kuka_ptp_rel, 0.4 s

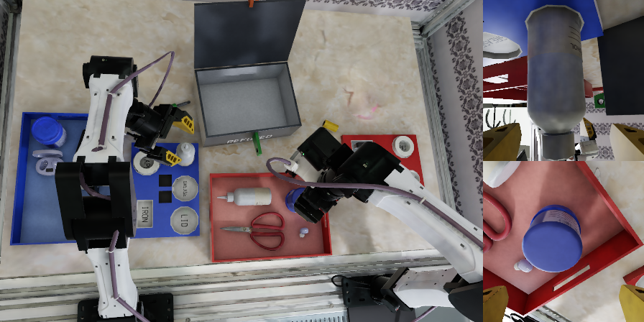R joints 39 101 81 -75 0 -8, 233 -116 113, -6 -7 -100, 73 -68 0, 78. L joints 2 130 105 -90 47 -53, 354 179 102, -30 -72 -62, 91 -42 5, 60. Camera 153 202 860, 20 -19 -96, -5 -98 19

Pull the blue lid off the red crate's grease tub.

R: PTP_REL {A1 1.33, A2 0.59, A3 -1.23, A4 1.86, A5 -0.13, A6 1.33}
R: GRIP(78.5)
L: PTP_REL {A1 0.00, A2 0.00, A3 0.00, A4 0.00, A5 0.00, A6 0.07}
L: GRIP(60.8)
